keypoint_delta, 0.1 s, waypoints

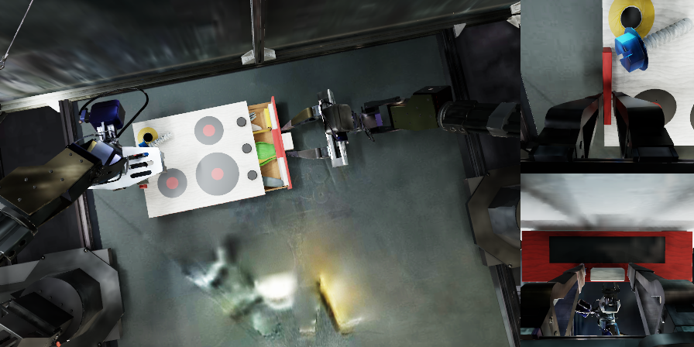R 59 716 120, -91 36 -19, 20 0 -98, 43. L -233 686 46, 0 100 0, 98 0 20, 8. Camera 767, 0 100 7, 100 0 0

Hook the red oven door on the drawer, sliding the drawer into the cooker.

R474496497499497504501497495 L500500500493500499508500502
